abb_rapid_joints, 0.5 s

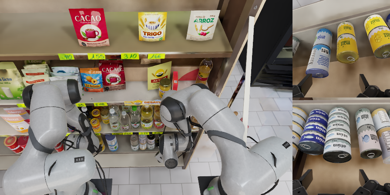R joints 32 82 3 -106 -148 123 1, 432 -114 -427, 74 -1 -67, 1 100 -1, 88. L joints 14 79 3 -116 -156 124 6, 403 371 -426, 64 -15 -75, 25 97 2, 88. Camera -197 34 872, 61 -2 -80, -3 -100 0
T_ROB_R: MoveAbsJ [31.5,81.8,3.1,-106.2,-148.2,123.1,0.8], vmax, fine, tool0;
T_ROB_R: g_MoveTo 88.4;
T_ROB_L: MoveAbsJ [13.7,79.3,3.3,-115.8,-155.6,124.0,6.2], vmax, fine, tool0;
T_ROB_L: g_MoveTo 88.4;

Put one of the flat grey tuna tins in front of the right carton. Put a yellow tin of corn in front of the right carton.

T_ROB_R: MoveAbsJ [33.1,86.0,1.9,-102.1,-148.2,123.7,2.6], vmax, fine, tool0;
T_ROB_R: g_MoveTo 88.1;
T_ROB_L: MoveAbsJ [18.8,84.4,1.2,-108.3,-155.1,126.0,5.2], vmax, fine, tool0;
T_ROB_L: g_MoveTo 88.0;
